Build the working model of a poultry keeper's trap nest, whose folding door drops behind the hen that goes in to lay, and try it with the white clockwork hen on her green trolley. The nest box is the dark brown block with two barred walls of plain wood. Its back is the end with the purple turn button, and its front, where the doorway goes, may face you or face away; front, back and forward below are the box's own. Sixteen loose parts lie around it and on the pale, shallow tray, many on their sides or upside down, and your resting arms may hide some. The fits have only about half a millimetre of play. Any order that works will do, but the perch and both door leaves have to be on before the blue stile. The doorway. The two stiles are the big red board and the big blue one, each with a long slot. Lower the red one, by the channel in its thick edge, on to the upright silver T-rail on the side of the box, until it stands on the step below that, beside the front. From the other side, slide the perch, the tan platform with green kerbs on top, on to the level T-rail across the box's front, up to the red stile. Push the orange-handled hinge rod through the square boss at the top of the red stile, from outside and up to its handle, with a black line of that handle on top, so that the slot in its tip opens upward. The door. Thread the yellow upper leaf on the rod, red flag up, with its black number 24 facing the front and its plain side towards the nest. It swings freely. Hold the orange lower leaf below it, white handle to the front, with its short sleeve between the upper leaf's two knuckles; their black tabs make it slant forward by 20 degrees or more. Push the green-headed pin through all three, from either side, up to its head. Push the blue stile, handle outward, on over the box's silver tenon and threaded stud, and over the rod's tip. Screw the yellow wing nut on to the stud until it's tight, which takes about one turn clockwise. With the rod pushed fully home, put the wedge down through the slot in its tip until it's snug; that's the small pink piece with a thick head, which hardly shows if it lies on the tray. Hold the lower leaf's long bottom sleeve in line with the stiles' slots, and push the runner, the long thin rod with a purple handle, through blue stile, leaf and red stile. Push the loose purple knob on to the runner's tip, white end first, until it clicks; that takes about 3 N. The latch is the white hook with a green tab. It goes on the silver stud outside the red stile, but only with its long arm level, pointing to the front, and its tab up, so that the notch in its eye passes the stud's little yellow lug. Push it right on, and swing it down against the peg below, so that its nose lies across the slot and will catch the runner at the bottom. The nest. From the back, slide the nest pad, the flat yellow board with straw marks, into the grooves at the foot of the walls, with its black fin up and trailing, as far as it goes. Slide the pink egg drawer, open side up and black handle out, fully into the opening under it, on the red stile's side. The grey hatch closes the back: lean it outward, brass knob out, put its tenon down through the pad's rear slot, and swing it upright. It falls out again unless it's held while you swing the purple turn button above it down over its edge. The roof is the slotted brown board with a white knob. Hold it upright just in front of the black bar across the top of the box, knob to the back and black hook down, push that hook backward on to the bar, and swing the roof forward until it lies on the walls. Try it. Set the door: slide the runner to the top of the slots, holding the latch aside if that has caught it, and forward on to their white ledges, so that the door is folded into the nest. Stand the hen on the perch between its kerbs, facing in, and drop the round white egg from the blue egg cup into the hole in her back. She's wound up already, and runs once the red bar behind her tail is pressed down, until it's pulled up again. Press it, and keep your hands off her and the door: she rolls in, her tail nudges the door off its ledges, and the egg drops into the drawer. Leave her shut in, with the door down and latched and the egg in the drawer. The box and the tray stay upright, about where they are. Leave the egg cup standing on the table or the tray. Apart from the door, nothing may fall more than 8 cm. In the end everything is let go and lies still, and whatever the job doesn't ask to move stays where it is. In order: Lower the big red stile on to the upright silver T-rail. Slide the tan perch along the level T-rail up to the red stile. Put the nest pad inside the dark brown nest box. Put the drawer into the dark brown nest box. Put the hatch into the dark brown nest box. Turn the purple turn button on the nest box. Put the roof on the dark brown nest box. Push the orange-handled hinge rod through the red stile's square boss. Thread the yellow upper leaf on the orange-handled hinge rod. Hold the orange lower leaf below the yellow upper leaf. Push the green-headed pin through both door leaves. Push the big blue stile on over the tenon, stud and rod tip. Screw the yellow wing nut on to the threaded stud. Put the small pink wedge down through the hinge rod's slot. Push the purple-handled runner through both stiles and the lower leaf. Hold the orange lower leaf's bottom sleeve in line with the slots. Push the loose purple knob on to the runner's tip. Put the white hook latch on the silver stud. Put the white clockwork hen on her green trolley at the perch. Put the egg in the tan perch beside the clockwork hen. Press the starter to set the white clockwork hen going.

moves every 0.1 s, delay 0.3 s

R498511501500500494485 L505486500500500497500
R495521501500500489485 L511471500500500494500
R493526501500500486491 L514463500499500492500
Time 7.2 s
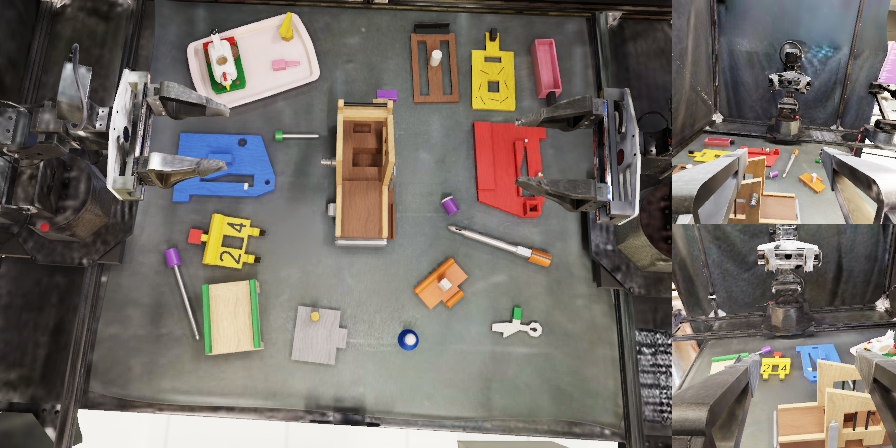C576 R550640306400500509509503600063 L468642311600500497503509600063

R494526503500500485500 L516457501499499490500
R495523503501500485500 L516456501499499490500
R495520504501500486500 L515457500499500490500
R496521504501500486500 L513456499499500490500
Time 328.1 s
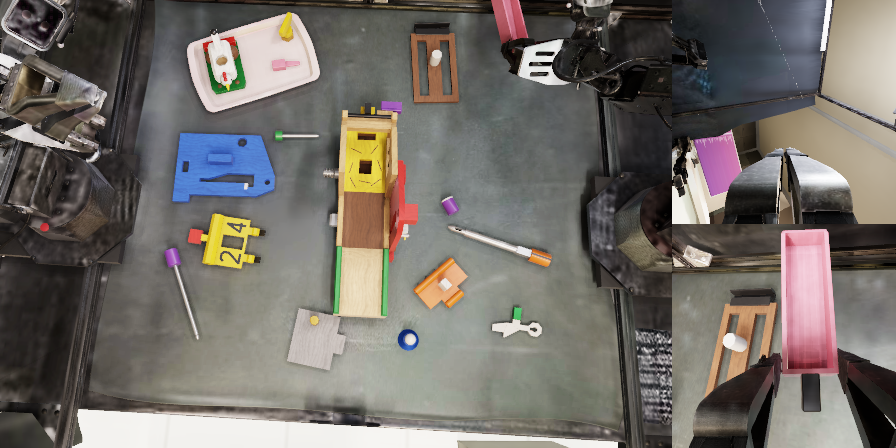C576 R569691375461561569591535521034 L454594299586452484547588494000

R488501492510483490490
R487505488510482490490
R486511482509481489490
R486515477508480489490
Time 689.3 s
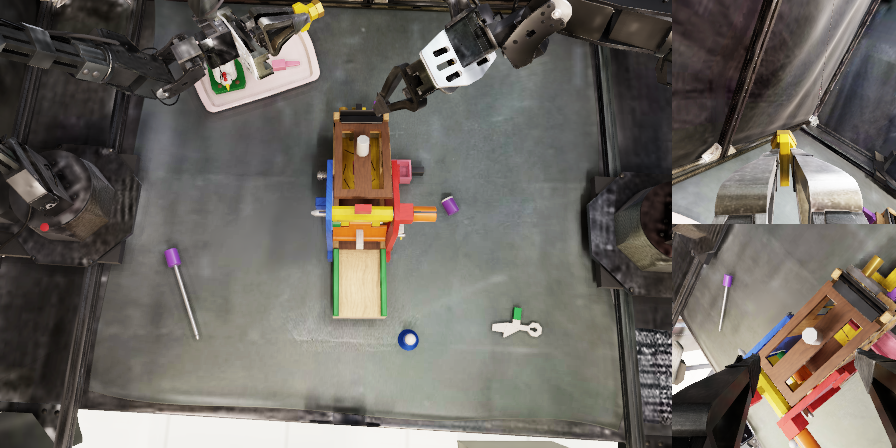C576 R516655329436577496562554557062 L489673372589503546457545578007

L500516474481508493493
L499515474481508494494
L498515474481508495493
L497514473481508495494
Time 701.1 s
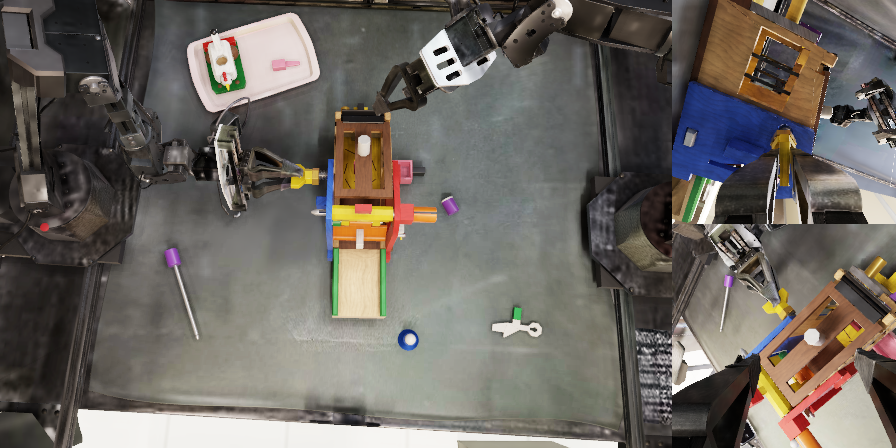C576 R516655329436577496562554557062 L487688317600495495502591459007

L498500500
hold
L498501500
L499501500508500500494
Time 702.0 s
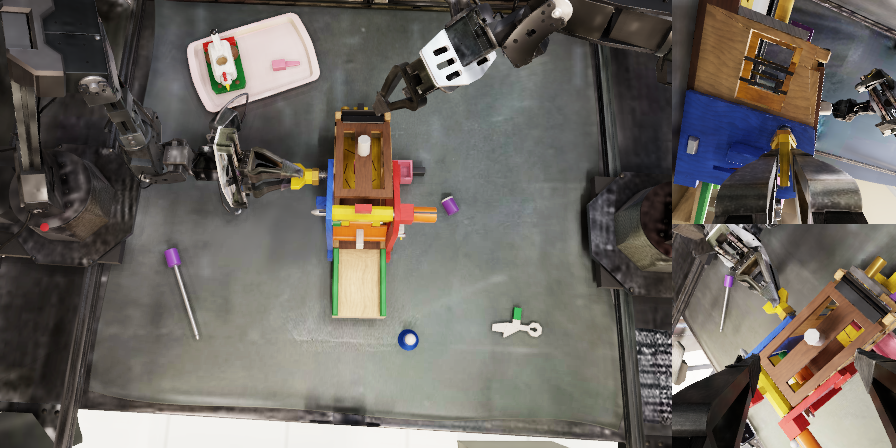C576 R516655329436577496562554557062 L487689317600495494503597474007

L500499500523500500494
L500500501522500500494
L500499501522500499494
L500500501523500499494
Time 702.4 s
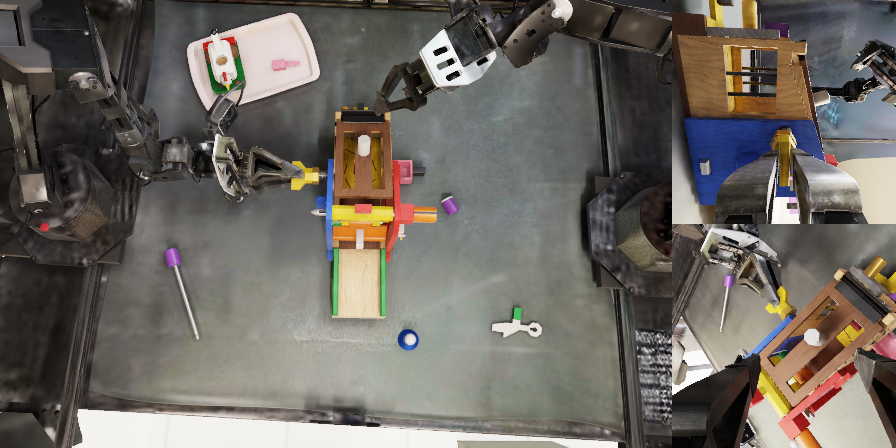C576 R516655329436577496562554557062 L487688317600497493503600503007

L500499500523500499494
L500500500522500499494
L500499500522500499494
L500499500523500499494
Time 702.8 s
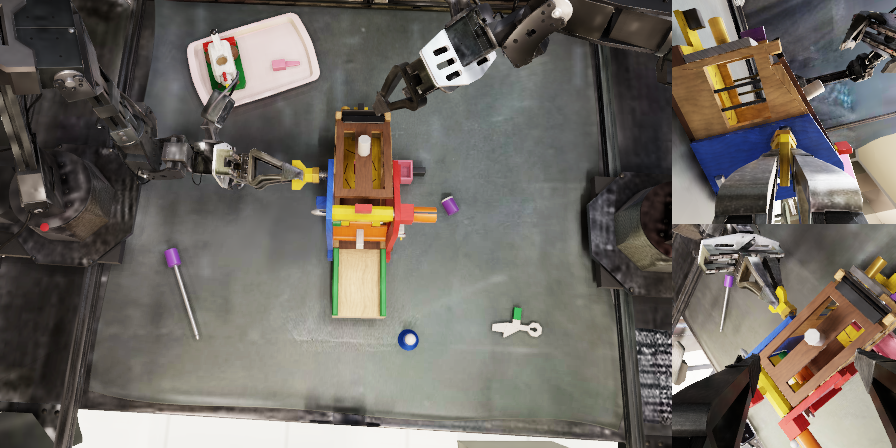C576 R516655329436577496562554557062 L487688317600498493504595531007

L500500499523500500494
L500499499523500499494
L500500499522500500494
L500500499522500500494
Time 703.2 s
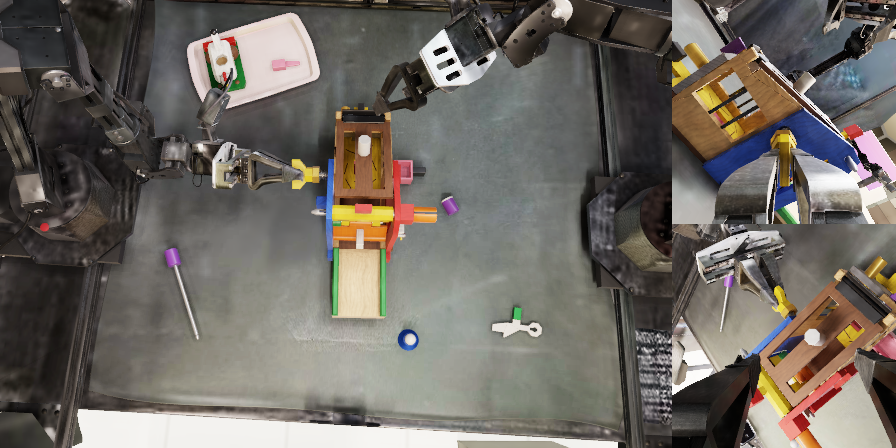C576 R516655329436577496562554557062 L487688317600500493504582556007

L500499499522500499494
L501500499523500499494
L501500499523500499494
L500500499522500499494
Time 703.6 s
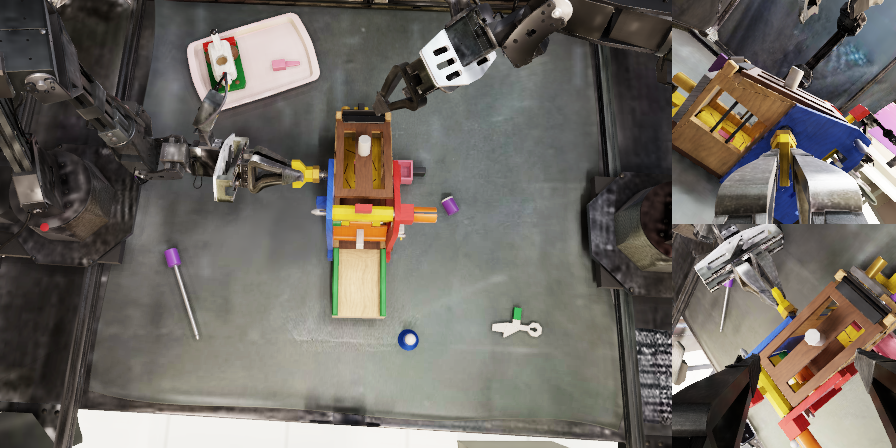C576 R516655329436577496562554557062 L487688317600502493504563577007

L500499499522500499494
L500499499522500500494
L500499499522500500494
L500500498522500499494
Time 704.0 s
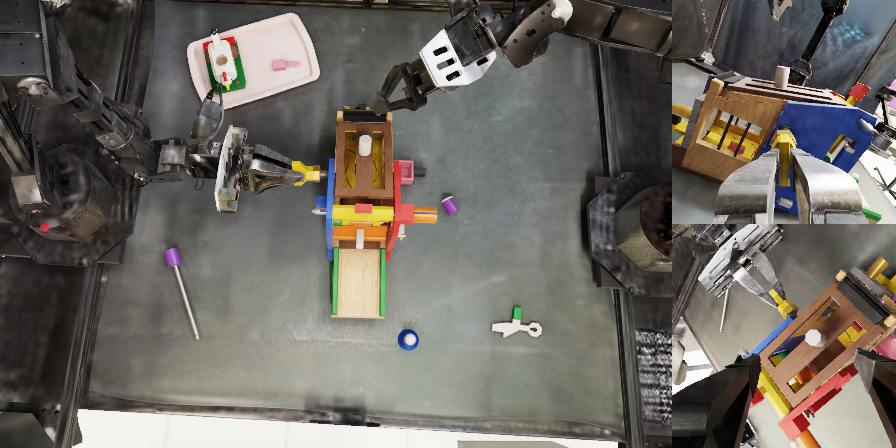C576 R516655329436577496562554557062 L487688317600503494504539592007

L500499498522500499494
L501500498522500499494
L501500499514500500494
L500500499505500500494
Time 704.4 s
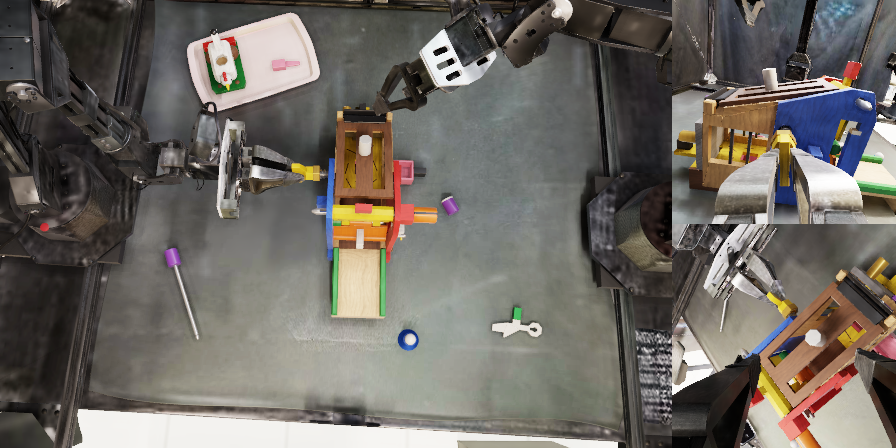C576 R516655329436577496562554557062 L487688316600504496504511599007

hold
hold
hold
L501499498
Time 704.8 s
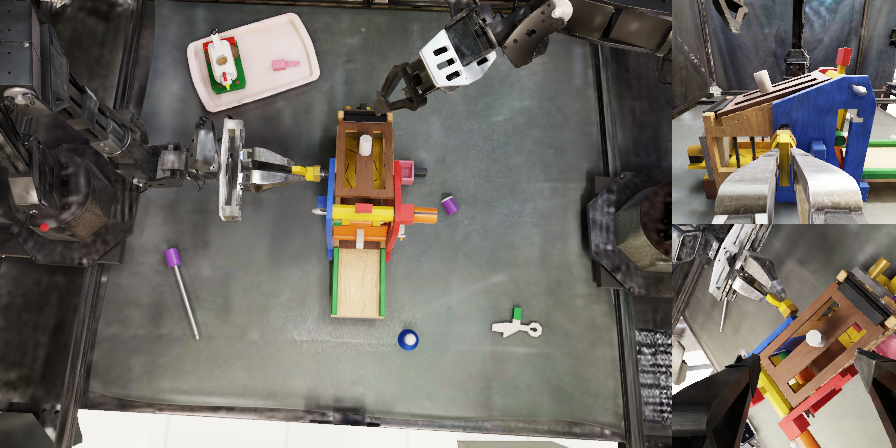C576 R516655329436577496562554557062 L487689316600505496504499600007

hold
L500499498
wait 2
L500499499509500500494
L500499499517500499494
L501499499521500499494
L501500499521500499494
L501500498521501499494
L500500498521501499494
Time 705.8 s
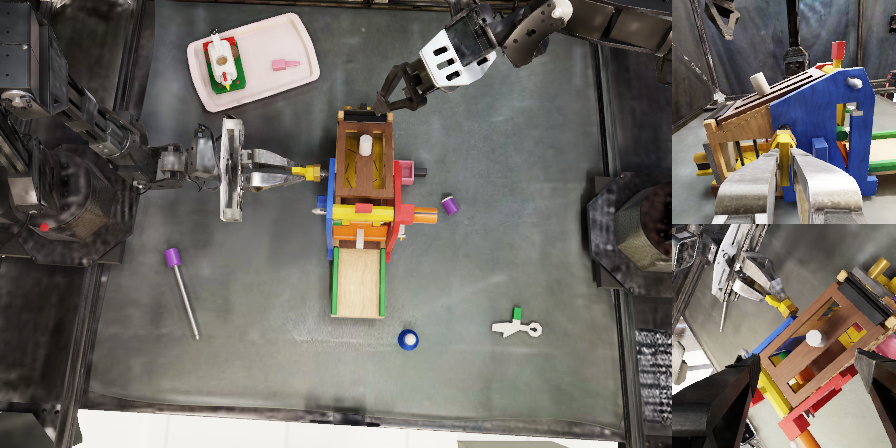C576 R516655329436577496562554557062 L487688316600505498503481598007

L500501498521500499494
L501501498521500499494
L501501498521500499494
L500502499522500500494
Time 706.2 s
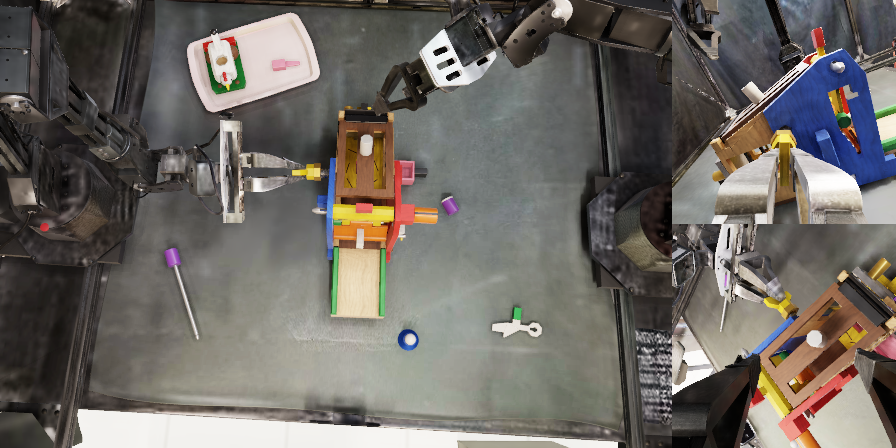C576 R516655329436577496562554557062 L487688316600505499503455589007

L501501501522500499494
L501500501521500499494
L501501501521499499494
L501501501521499499494
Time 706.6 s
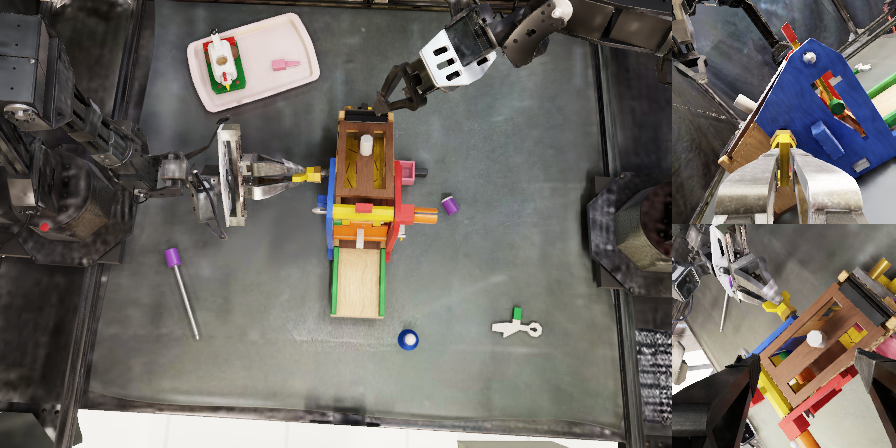C576 R516655329436577496562554557062 L488688315600505500504431572007

L502500501521499498494
L502500501521499498494
L502500501520500498494
L502501501520500499494
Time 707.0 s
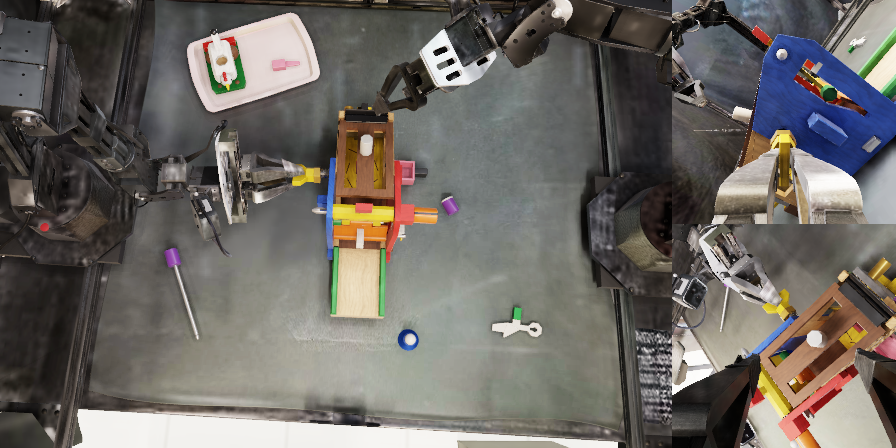C576 R516655329436577496562554557062 L487689315600505502504413550007

L502500502521499498494
L503500502521499498494
L502500500521499498494
L502500501520499498494
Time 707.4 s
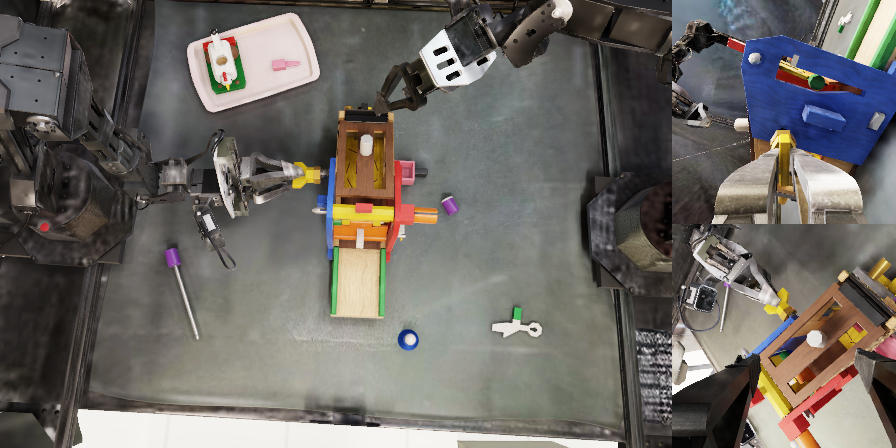C576 R516655329436577496562554557062 L488689315600504503503403523007

L502500501520500498494
L503500501520500498494
L503499501521500498494
L503499501521500498494
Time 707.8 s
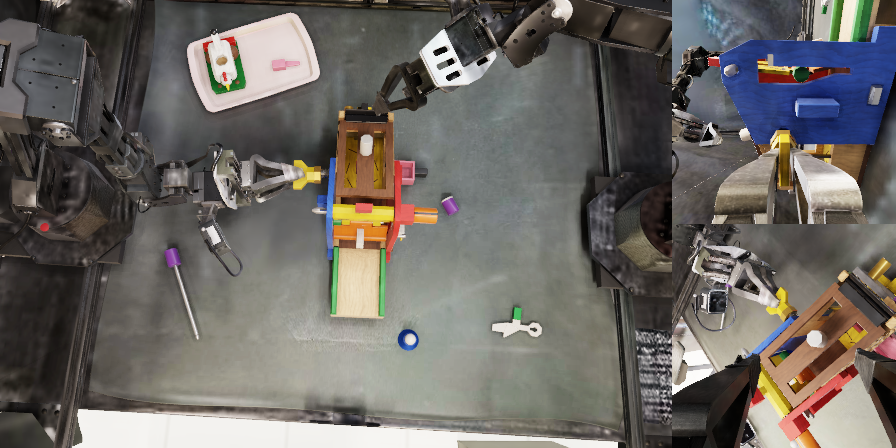C576 R516655329436577496562554557062 L488689316600502504503400495007

L503499501520500498494
L503499500520500498494
L503499500512500498494
L503499500504500498494
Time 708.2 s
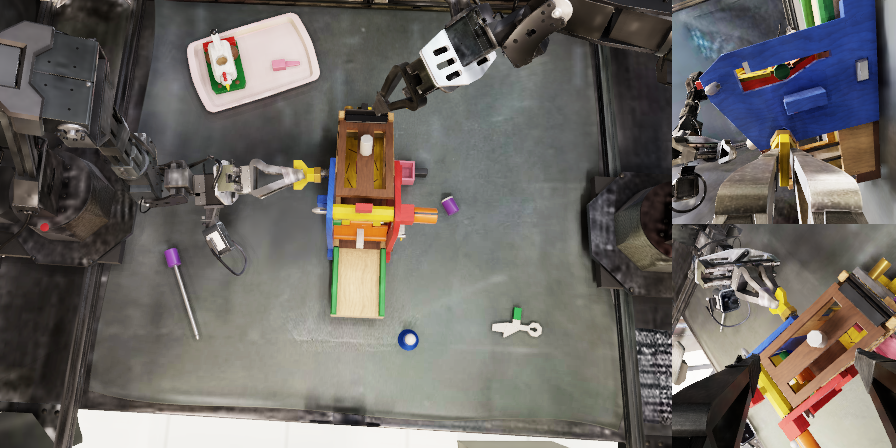C576 R516655329436577496562554557062 L488690316600501505503406466007

L503498500
L503499500
L503499500
L503499500
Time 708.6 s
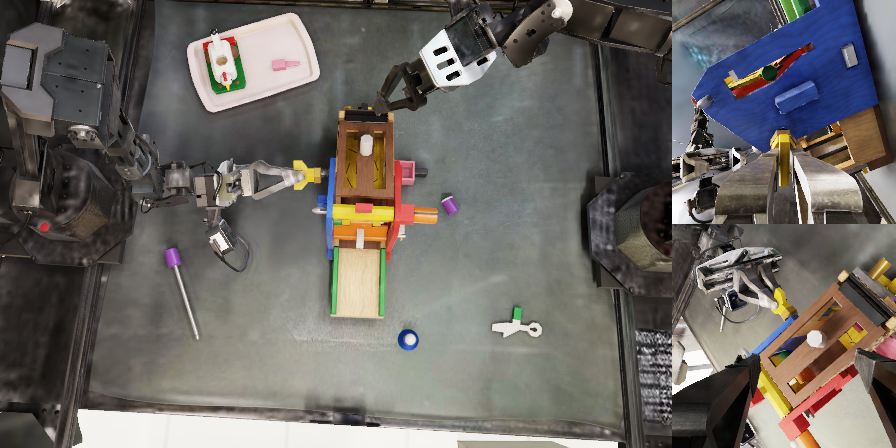C576 R516655329436577496562554557062 L488690316600500505502410456007

L503498500
L503498500
L503499500
L500499500
L497500501500500500494
L496500500
L494501500
L492501501
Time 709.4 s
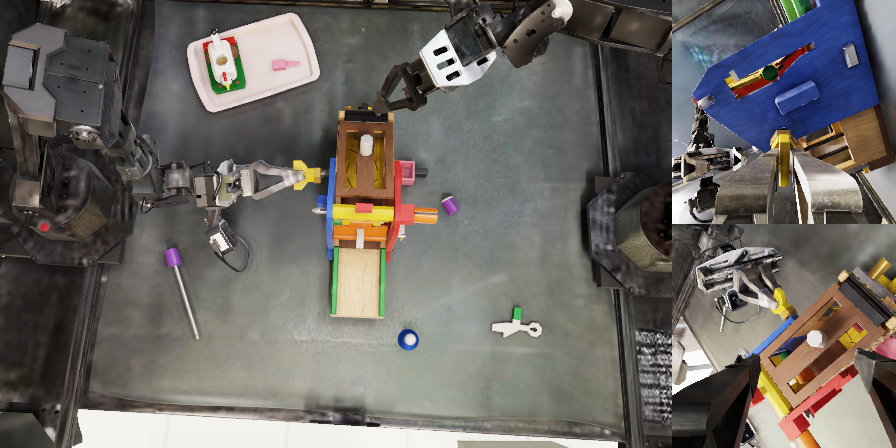C576 R516655329436577496562554557062 L488689316600499505502411455007

L494502501476500501494
L496502501453500501494
L497502501440500501494
L498500501438500500494
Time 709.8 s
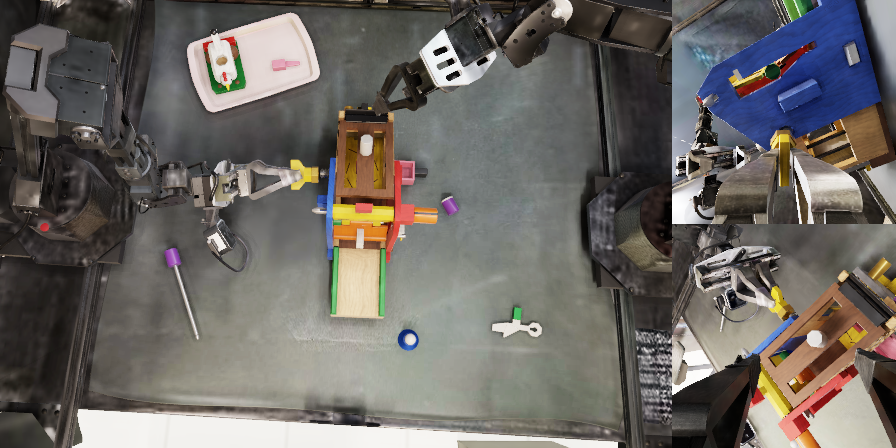C576 R516655329436577496562554557062 L486689316600499505501407463007

L498499501437499500494
L498499501437499500494
L498499501438499500494
L498499501438499500493
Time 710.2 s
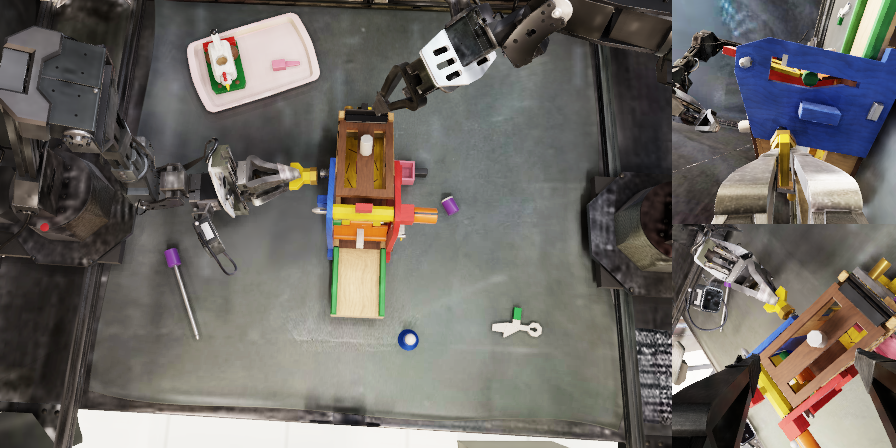C576 R516655329436577496562554557062 L486690315600499504498408539007

L498499502438499500493
L498499502438500500493
L498500503438499500493
L498500505438498501493
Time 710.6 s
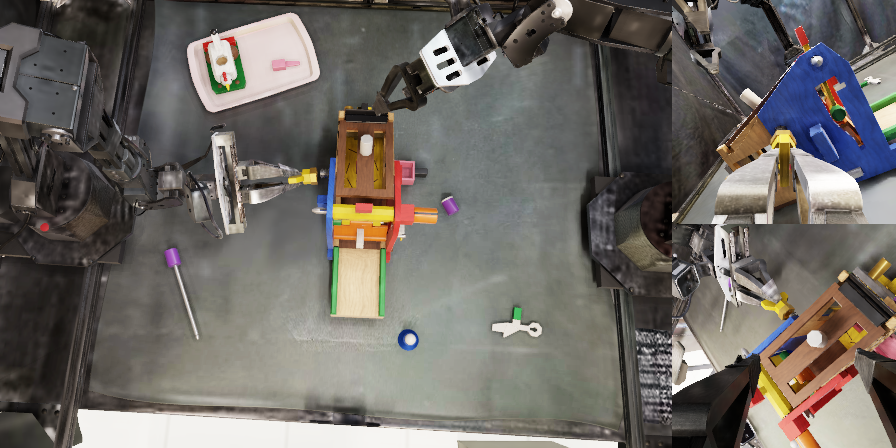C576 R516655329436577496562554557062 L486689314600499504496465593007

L498499504439499500493
L498499504439499500493
L498499505439498500493
L498500504439499500493
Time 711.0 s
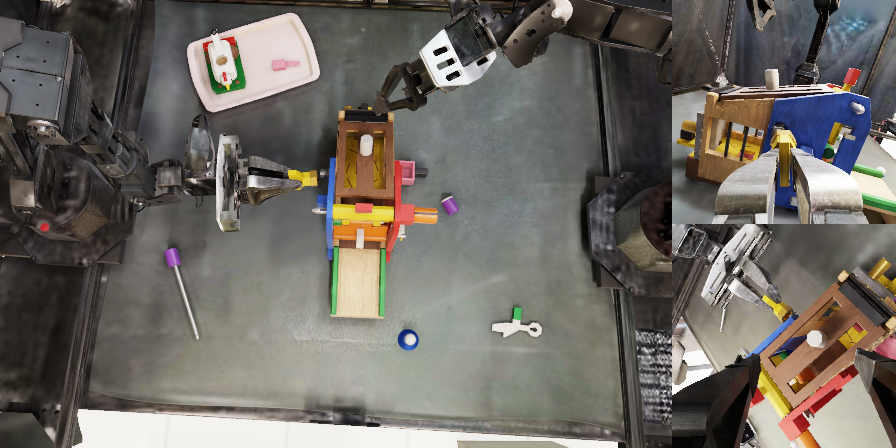C576 R516655329436577496562554557062 L486688314600500504497543590007

L498500504439499500493
L498501505439499501493
L498502504439499501494
L498503505439499501494
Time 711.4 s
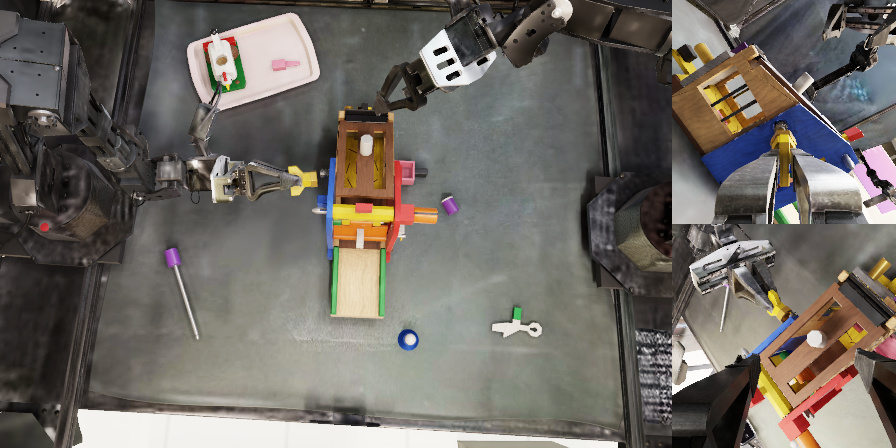C576 R516655329436577496562554557062 L486687315600499504500595531007

L498503504462499501494
L499502504485499501494
L499501504497499500494
L499503504
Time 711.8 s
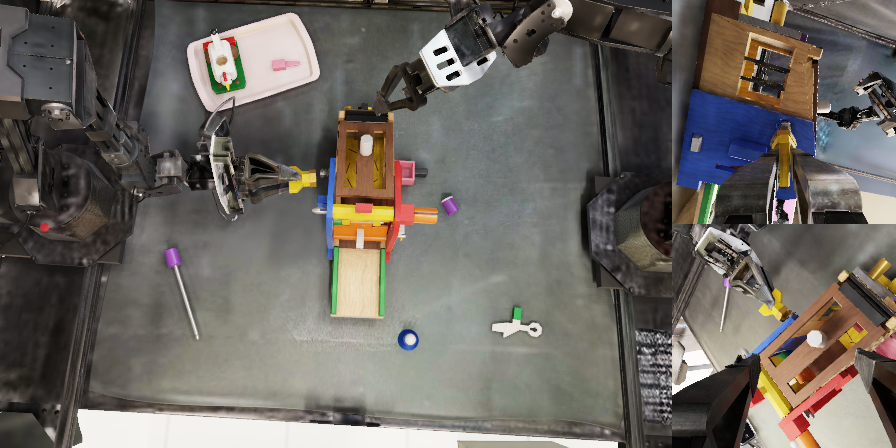C576 R516655329436577496562554557062 L486688316600500504502593462007

L499502504
L499502504
L500502504
L499502504
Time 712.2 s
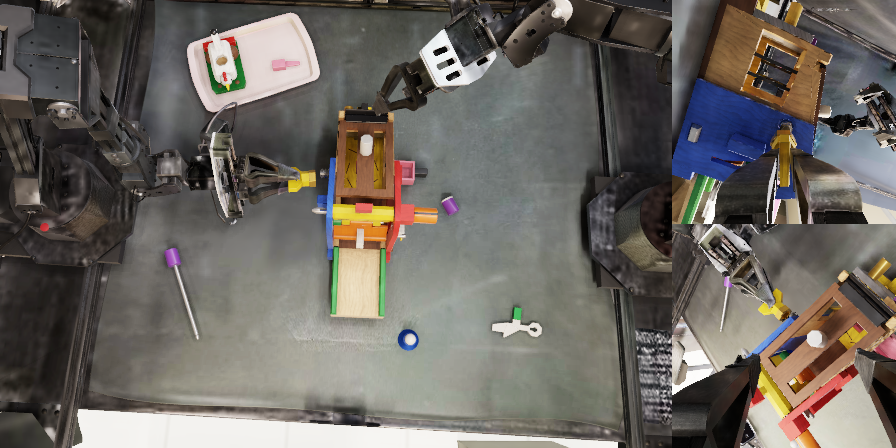C576 R516655329436577496562554557062 L486688316600499503502592460007

L500502504
L500501504
L499501504
L499501504
L500501504
L499501504
L499501504
L500501504
L500501504
L500501504
L499501504
L500501504
L500501504
L499501504
L499501504
L500501504
L499502503
L500501505499501500494
L500502506499503498494
L500502509498504497494
L500501508499505497494
L501501507499506497494
L501501506499506496494
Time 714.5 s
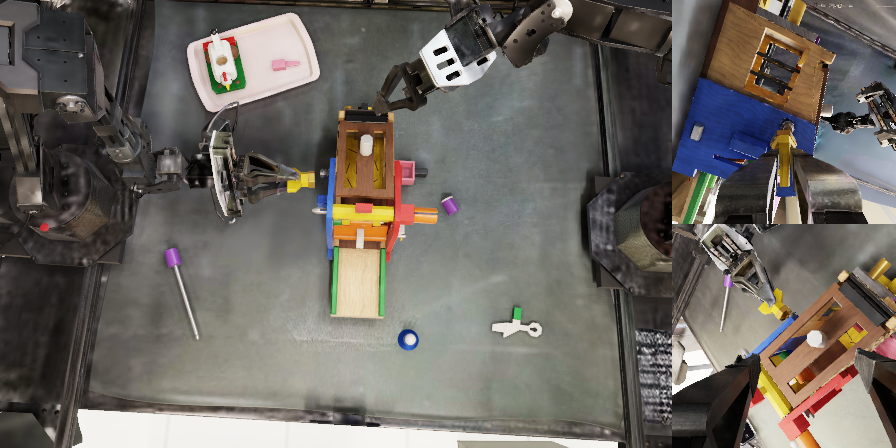C576 R516655329436577496562554557062 L485689316600498499501591459007

L502501506499504497494
L502500505
L503500504
L503500504
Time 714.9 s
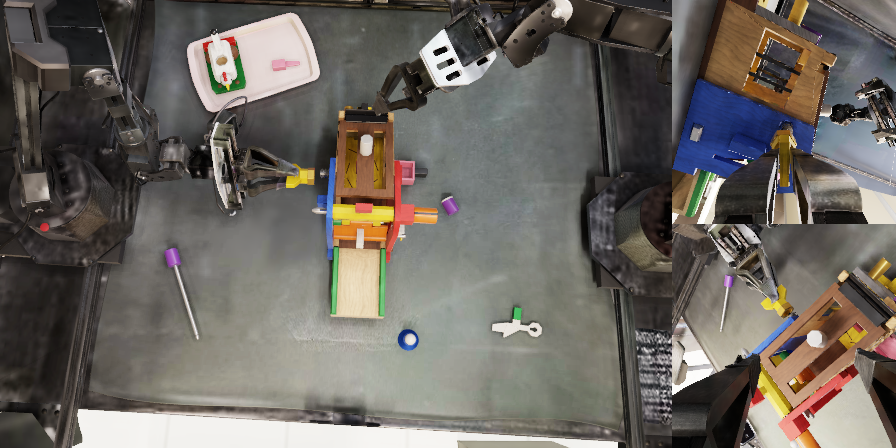C576 R516655329436577496562554557062 L485689318600494492502591458007

L503500505
L503500506
L502500506
L501499505
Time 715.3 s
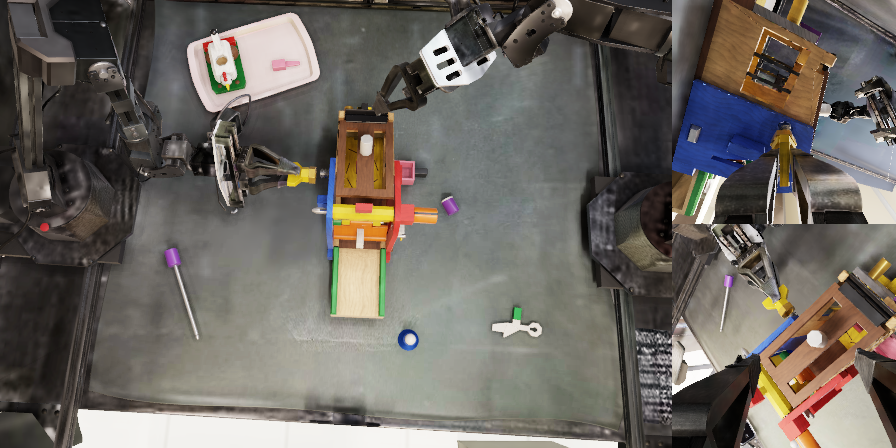C576 R516655329436577496562554557062 L486689318599494491502591458007

L501499504
L501499504
L501499504
L501499504
L501500504
L501499504
L501499504
L501499504
L501500504
L501499504
L501499504
L501499504
L501499504
L500499503
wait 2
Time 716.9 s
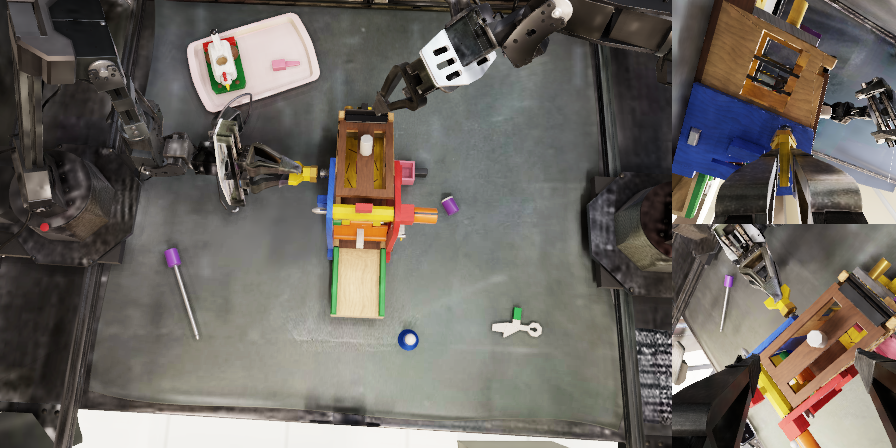C576 R516655329436577496562554557062 L486689318599494492502591458007

hold
L501499500
hold
L501499499
L502499498
L502498498
L502498497
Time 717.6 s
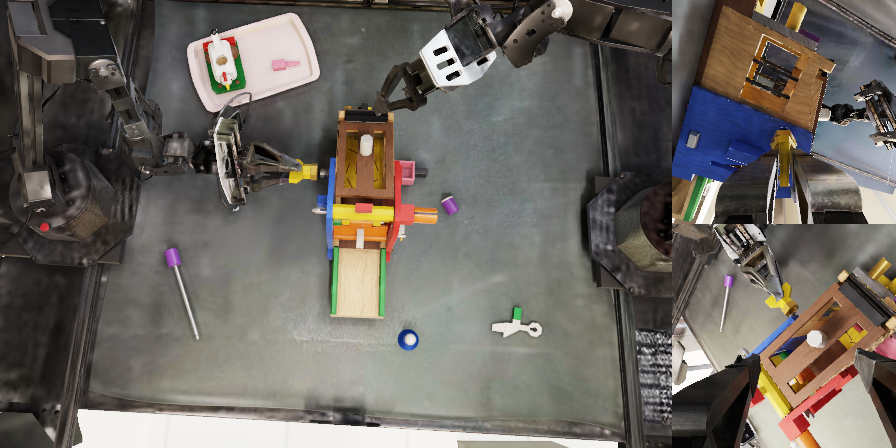C576 R516655329436577496562554557062 L486689319600494492502591458007

L502498496
L502497496
L501498495
L501498496
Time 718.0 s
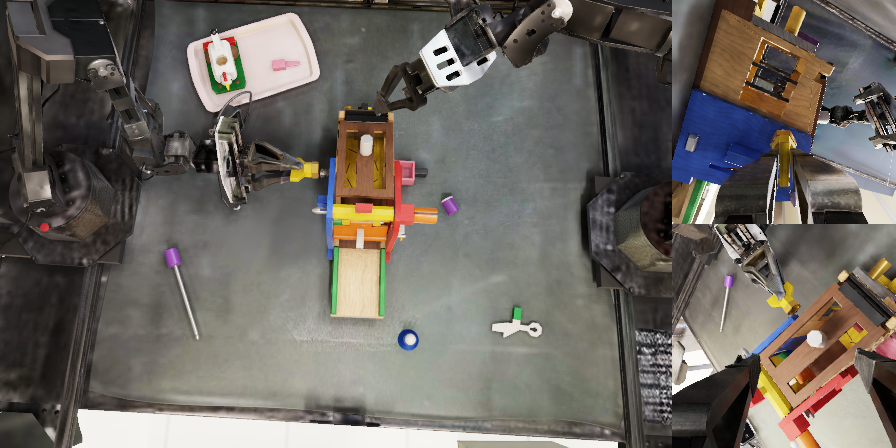C576 R516655329436577496562554557062 L487689320600494493502591458007

L501498496
L501498497
L501498497
L500498497
L500498497
L500499497
L500499497
L501498497
L501498497
L500499497
L500498497
L500498497
L500498497
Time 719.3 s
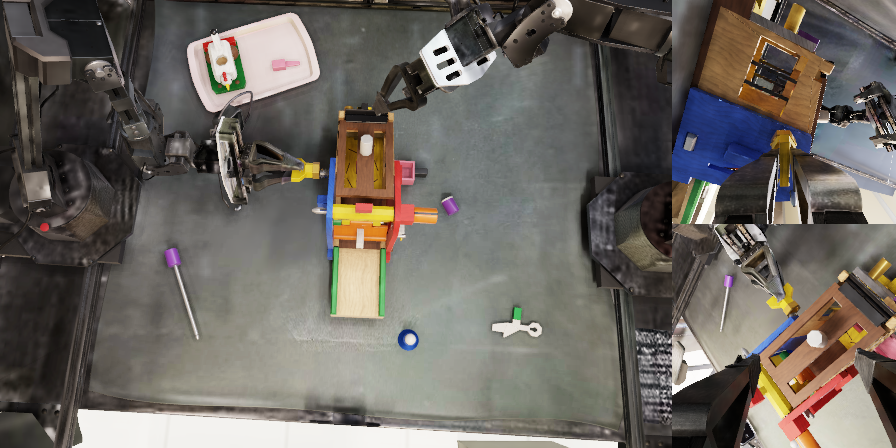C576 R516655329436577496562554557062 L487689319600494492502591458007

L500498497
L500498497
L500498497
L500498497
L500498497
L500499497
L500499498
L500499497
L500500498
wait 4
L501500499
hold
L501500499
hold
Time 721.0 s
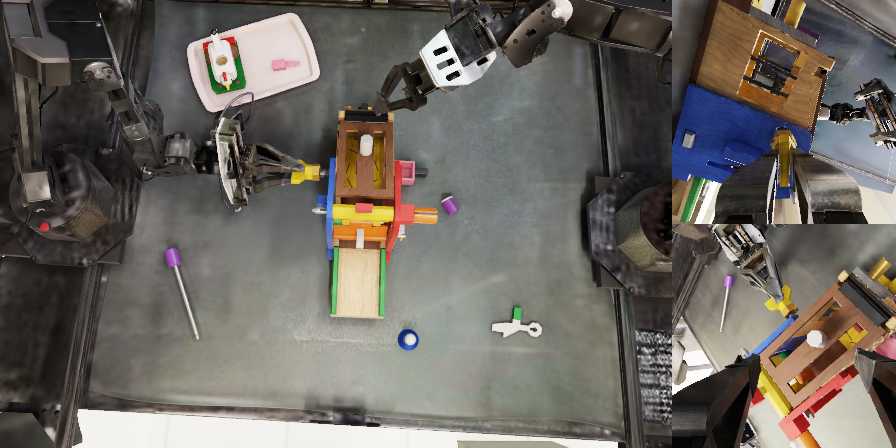C576 R516655329436577496562554557062 L487688318599494492502591458007

hold
hold
hold
hold
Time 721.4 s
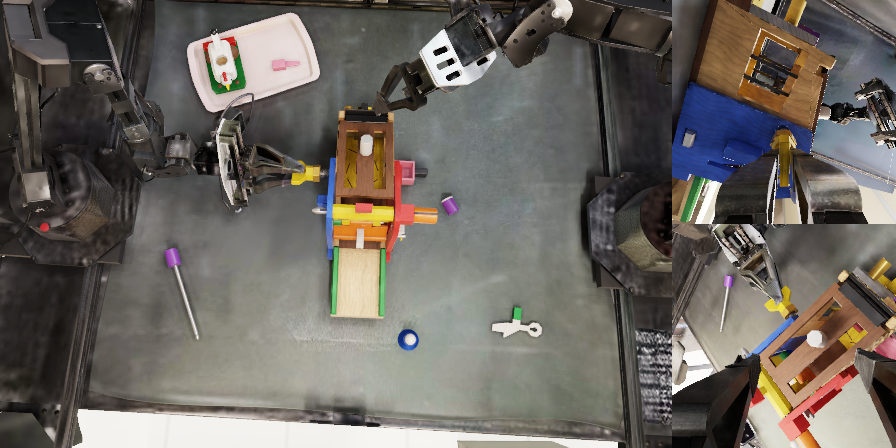C576 R516655329436577496562554557062 L487688318599494492502591458007

hold
L501500500
L502500499
hold
L502500499
hold
L502501500
L502501500
L502500500
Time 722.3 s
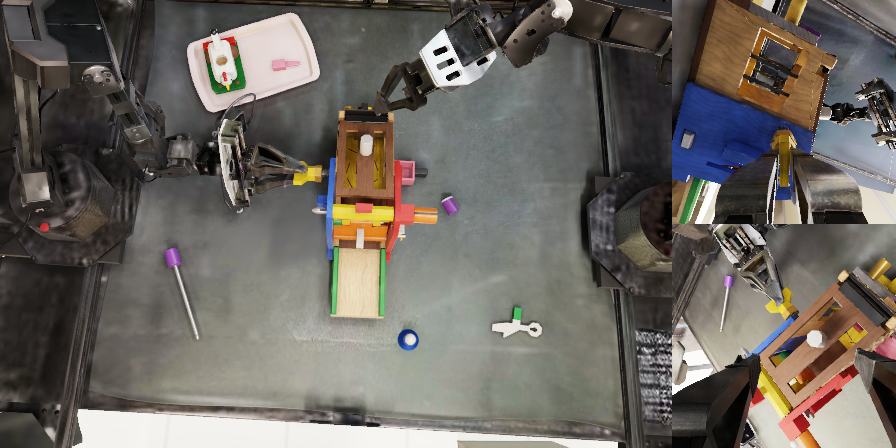C576 R516655329436577496562554557062 L488688318599494492502591458007

hold
L500500500
L500500500
L499500500
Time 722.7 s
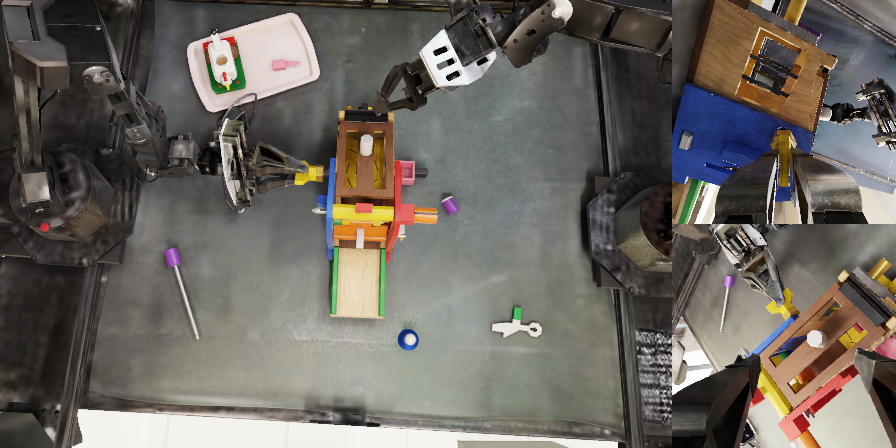C576 R516655329436577496562554557062 L488688318599494492502591458007

L498500501
L498499501
L497500501
L498500501508500499494
L498500501516500498494
L498500501521501498494
L499500501522501498494
L499500501523501498494
L500501501523500498494
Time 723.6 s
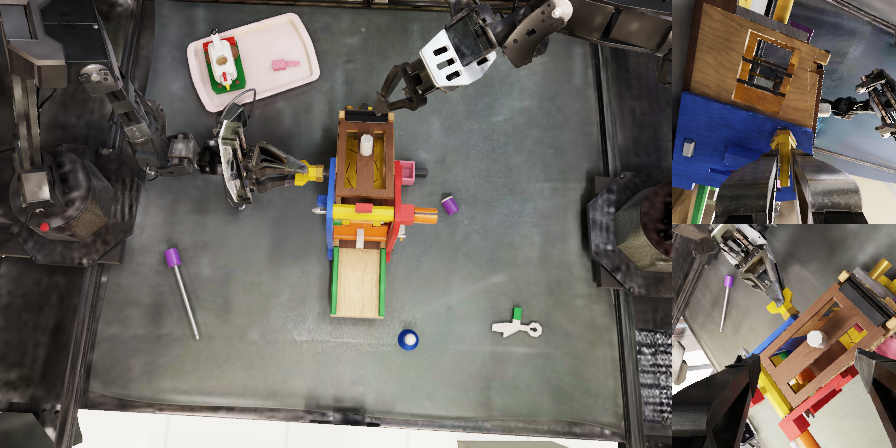C576 R516655329436577496562554557062 L488688318599494491503596473007

L500501501523500498494
L500501501523500497494
L500500501523500498494
L500500501523500498494
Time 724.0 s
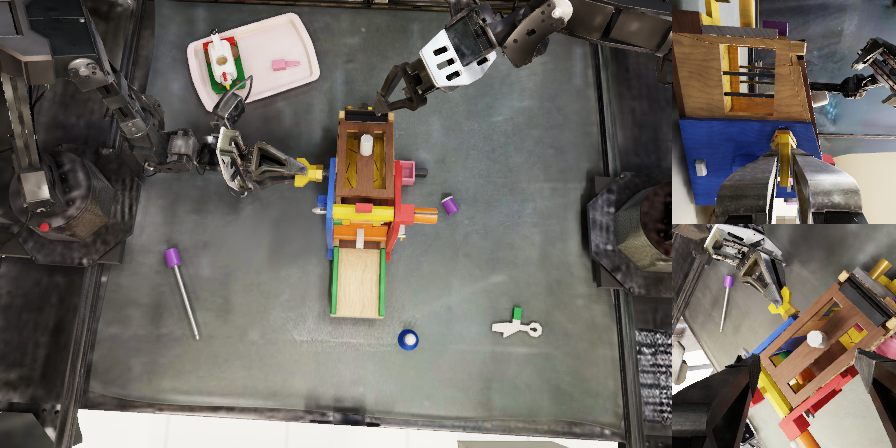C576 R516655329436577496562554557062 L488688318599495489505600501007

L499501502523500499494
L499501502523500498494
L498501501523500499494
L498501501523499499494
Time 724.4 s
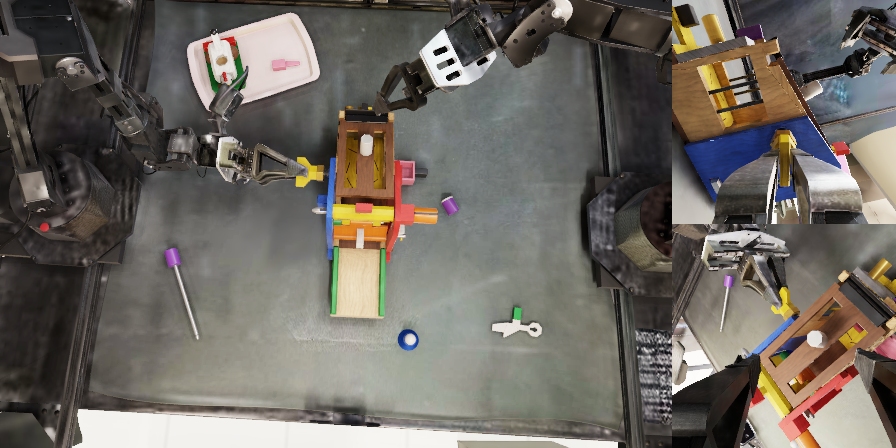C576 R516655329436577496562554557062 L489688318599497487507595529007

L498501501522499499494
L498500501522499498494
L498501501523499498494
L498501501523499498494
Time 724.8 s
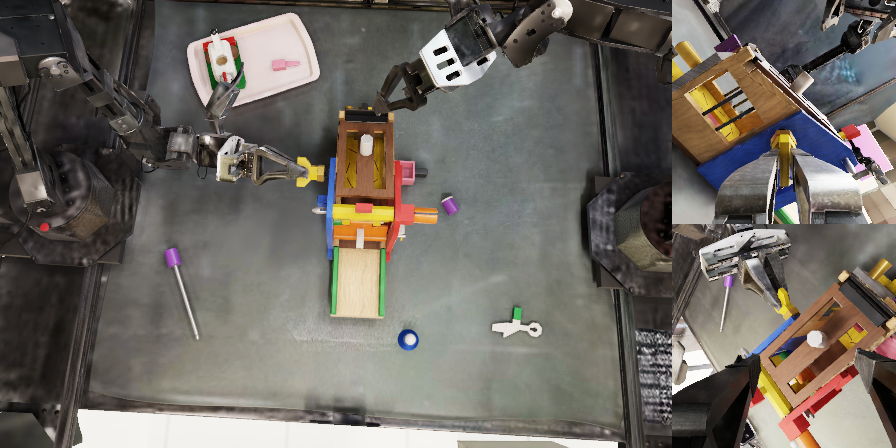C576 R516655329436577496562554557062 L489688317599499487508583555007

L498501501523499499494
L497501502522499499494
L498500501522499499494
L498501501523499499494
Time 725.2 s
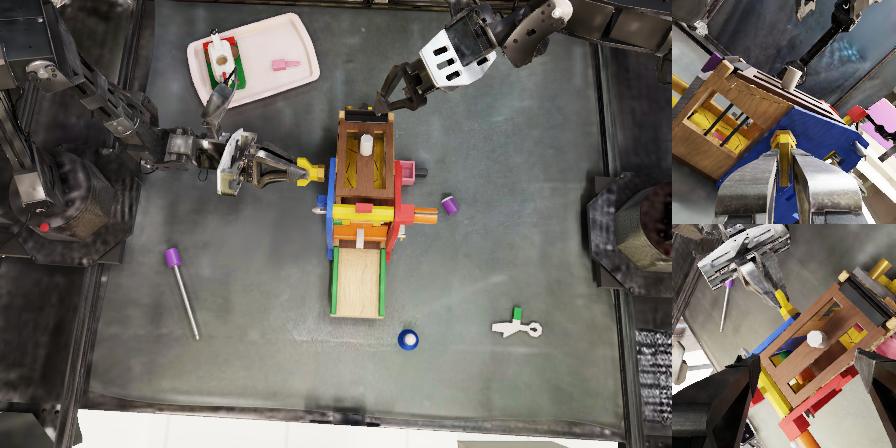C576 R516655329436577496562554557062 L489688317599501487509564576007

L498501501523499498494
L498501502523499498494
L498501502522499499494
L498500501522499499494
